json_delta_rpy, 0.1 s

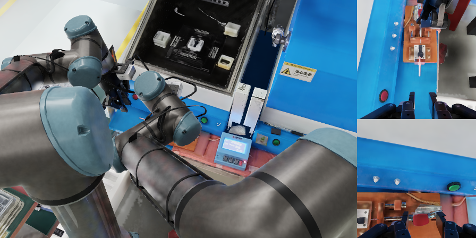R 519 129 52, 26 -20 -94, 5 -97 22, 47. L 510 326 97, 0 -26 -97, -100 -7 2, 25. Camera 15 -50 937, 51 20 -84, 36 -93 0

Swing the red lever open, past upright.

{"right": {"position": {"x": 0.2, "y": -2.9, "z": 4.9}}, "left": {"position": {"x": 0.3, "y": 0.2, "z": 0.3}}}
